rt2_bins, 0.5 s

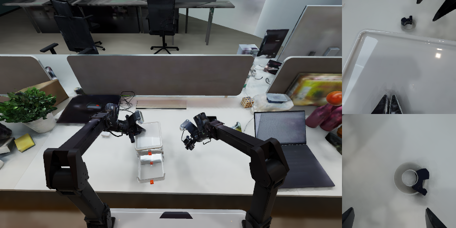R 395 -68 77, 32 37 -87, 76 -65 1, 71. L 389 182 168, 28 -74 -61, -94 -35 -1, 0. Camera -95 22 819, 68 2 -73, 2 -100 -1

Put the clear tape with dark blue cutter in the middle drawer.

0 142 123 123 126 129 136 46 128 128 128 128 128 128 255
